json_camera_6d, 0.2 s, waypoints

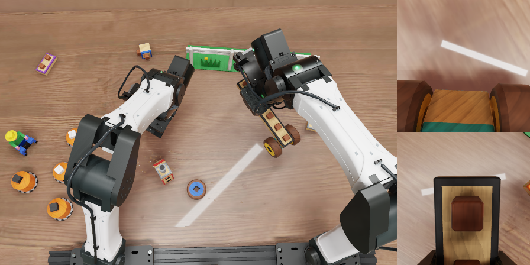R 133 -89 811, -16 1 99, 83 -55 14, 31. L -115 -39 938, -25 20 95, 46 -84 30, 76. Camera 903, 0 -33 -94
{"right": {"position": [0.133, -0.089, 0.811], "rotation": [-0.542, -0.837, -0.078, 0.825, -0.547, 0.142], "gripper": 0.031}, "left": {"position": [-0.115, -0.039, 0.938], "rotation": [-0.854, -0.507, -0.118, 0.457, -0.838, 0.299], "gripper": 0.076}}

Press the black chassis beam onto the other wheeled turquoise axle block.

{"right": {"position": [0.133, -0.089, 0.811], "rotation": [-0.541, -0.837, -0.078, 0.825, -0.547, 0.142], "gripper": 0.000}, "left": {"position": [-0.115, -0.053, 0.918], "rotation": [-0.862, -0.493, -0.120, 0.450, -0.852, 0.266], "gripper": 0.034}}
